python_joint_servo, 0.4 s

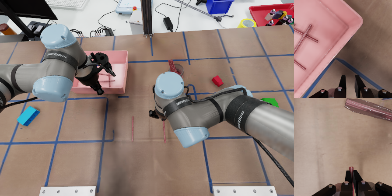R joints 113 -77 118 -132 -91 22, 401 -63 71, 0 0 -100, 1 -100 0, 6. L joints -92 -101 -108 -61 90 52, 519 227 143, 0 0 -100, -80 -59 0, 15. Camera 221 -17 704, 41 4 -91, -2 -100 -5
right.servo_j([1.969, -1.347, 2.065, -2.296, -1.584, 0.389])
right.gripper.move(0.006)
left.servo_j([-1.602, -1.757, -1.892, -1.059, 1.575, 0.906])
left.gripper.move(0.015)

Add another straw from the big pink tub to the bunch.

right.servo_j([2.183, -1.114, 1.846, -2.309, -1.586, 0.604])
right.gripper.move(0.004)
left.servo_j([-1.455, -2.004, -1.559, -1.144, 1.574, 1.590])
left.gripper.move(0.016)
